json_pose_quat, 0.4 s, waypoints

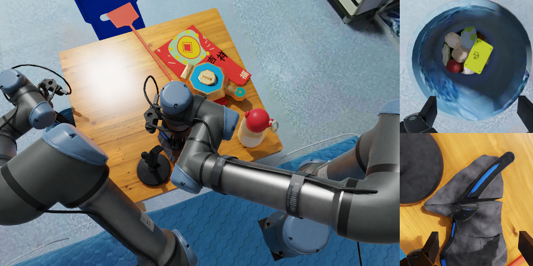R 394 -27 140, 0 1 -100, 87 -49 0, 87. L 685 399 -5, 0 0 -100, -74 -67 0, 88. Camera 79 28 1046, 33 -12 -94, -35 -94 0
{"right": {"position": [0.394, -0.027, 0.140], "rotation": [0.001, -0.864, -0.504, -0.003], "gripper": 0.087}, "left": {"position": [0.685, 0.399, -0.005], "rotation": [0.000, 0.915, -0.404, 0.001], "gripper": 0.088}}

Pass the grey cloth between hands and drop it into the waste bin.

{"right": {"position": [0.393, -0.027, 0.090], "rotation": [0.001, -0.863, -0.504, -0.002], "gripper": 0.088}, "left": {"position": [0.685, 0.399, -0.006]}}
